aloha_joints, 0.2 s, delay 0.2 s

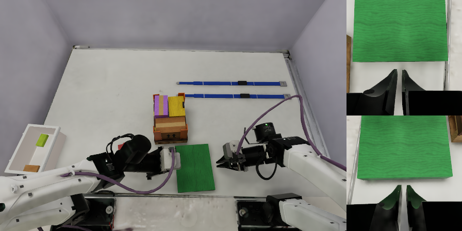R joints 7 73 26 -37 -59 -84, 151 -156 53, -7 86 -51, 100 9 1, 8. L joints -55 74 25 9 24 21, 136 21 55, 8 -80 -59, -100 -8 -1, 6. Camera 9 3 706, 45 1 -89, 2 -100 -1
[-0.959, 1.299, 0.432, 0.149, 0.419, 0.368, 0.06, 0.131, 1.278, 0.461, -0.645, -1.029, -1.466, 0.08]

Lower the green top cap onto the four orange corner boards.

[-0.959, 1.294, 0.423, 0.150, 0.422, 0.351, 0.06, 0.133, 1.276, 0.463, -0.655, -1.029, -1.462, 0.08]
